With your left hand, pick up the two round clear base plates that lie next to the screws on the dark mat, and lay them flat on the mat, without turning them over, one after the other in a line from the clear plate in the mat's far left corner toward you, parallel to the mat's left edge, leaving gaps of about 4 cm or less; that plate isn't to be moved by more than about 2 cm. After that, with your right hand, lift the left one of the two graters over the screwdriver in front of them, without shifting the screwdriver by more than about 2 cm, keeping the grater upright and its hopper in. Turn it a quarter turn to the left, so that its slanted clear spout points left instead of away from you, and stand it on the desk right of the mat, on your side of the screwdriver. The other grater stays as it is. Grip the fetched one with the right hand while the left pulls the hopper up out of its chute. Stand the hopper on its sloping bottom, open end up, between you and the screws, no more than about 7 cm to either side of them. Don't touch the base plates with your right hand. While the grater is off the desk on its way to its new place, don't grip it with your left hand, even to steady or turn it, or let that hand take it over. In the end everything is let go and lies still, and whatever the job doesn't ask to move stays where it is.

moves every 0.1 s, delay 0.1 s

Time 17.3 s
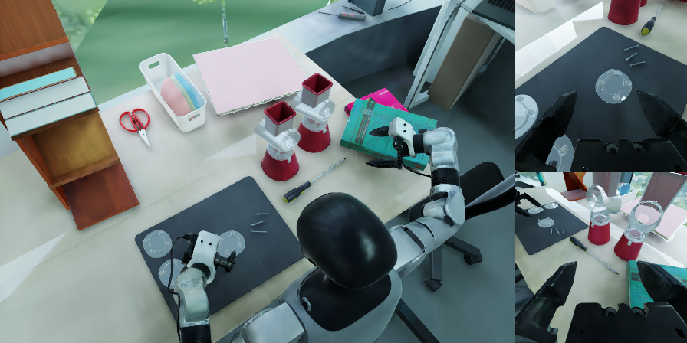C558 R565718407414543526525491596085e595699352 L471744353524559577595502469084e468717273

L510503502499505500500
L504502501
L502501500
hold
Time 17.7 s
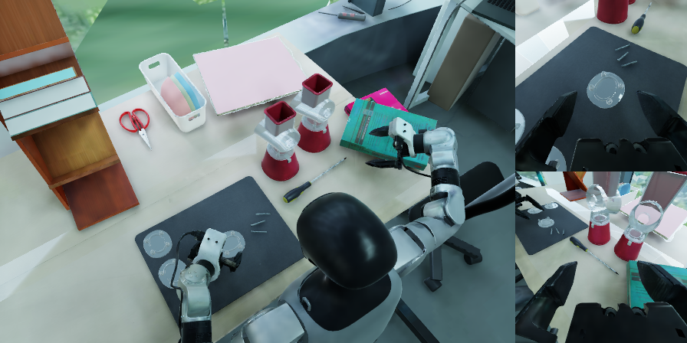C558 R565718407414543526525491596085e595699352 L474745354529560574593501463084e467717275

hold
L504508508
L506516515
L506522515
L505525511
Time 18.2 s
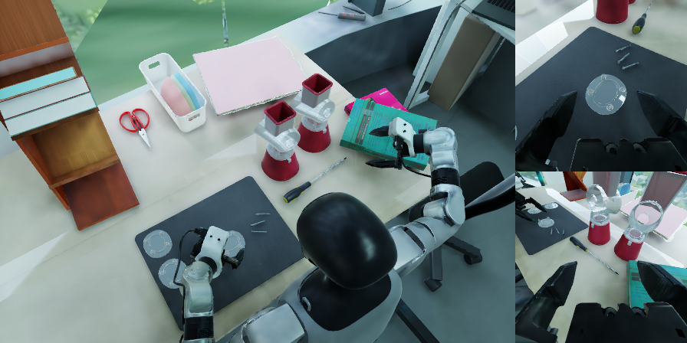C558 R565718407414543526525491596085e595699352 L475748357530560575593501462084e468718278

L503520506
L502515504
L501507502
L502503502
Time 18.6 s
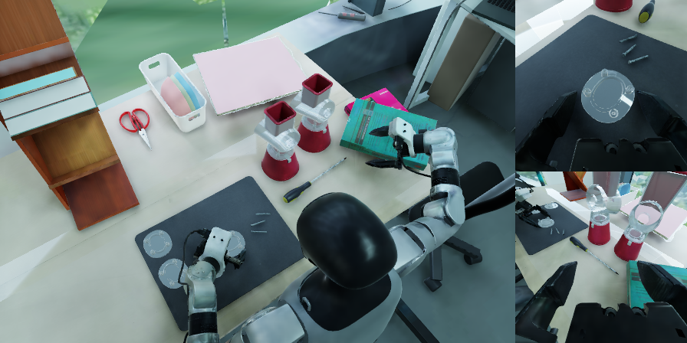C558 R565718407414543526525491596085e595699352 L476755359529560574593501463084e469720280

L502502501499500499460
L502502501499500499460
L502502500499500499460
L502502500499500499460
